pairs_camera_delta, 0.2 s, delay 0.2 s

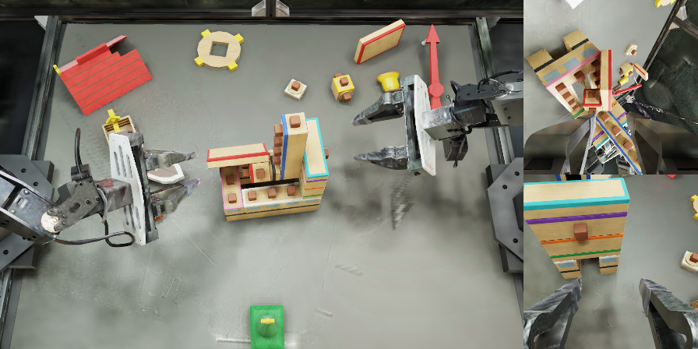R 155 -55 804, -77 21 60, 2 -94 35, 53. L -103 -6 739, 65 -30 70, -11 -95 -30, 29. Camera 839, 0 -38 -92

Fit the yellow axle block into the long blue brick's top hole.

R: position x=+3 y=-16 z=+3 rotation rx=-0.2 ry=+3.4 rz=+6.7 grip=+1 | L: position x=-4 y=-2 z=-12 rotation rx=+7.1 ry=+0.2 rz=+5.4 grip=+23
